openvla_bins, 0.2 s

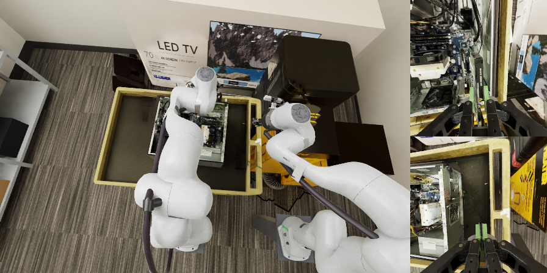R 273 -64 984, -15 4 99, 98 12 14, 5. L 13 -188 1058, 3 14 99, 9 -99 14, 17. Camera 1218, 0 -30 -95

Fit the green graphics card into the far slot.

126 120 145 115 109 133 0 127 130 150 132 128 128 0
